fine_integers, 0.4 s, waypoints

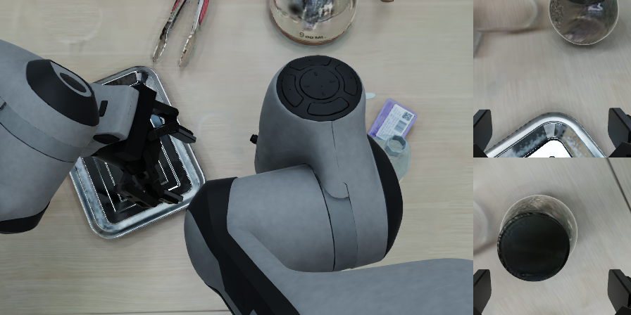R 317 -96 140, -4 2 -100, -88 48 4, 85. L 391 41 84, -12 -65 -75, -98 19 0, 85. Camera 113 -34 893, 34 0 -94, -1 -100 0
31698,-9623,14013,15878,-26861,-556,8497,39128,4121,8425,16032,-19366,6134,8498

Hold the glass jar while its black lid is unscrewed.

33089,-9676,14451,15668,-27195,65,8500,37032,-1816,7915,12224,-18349,6775,8500
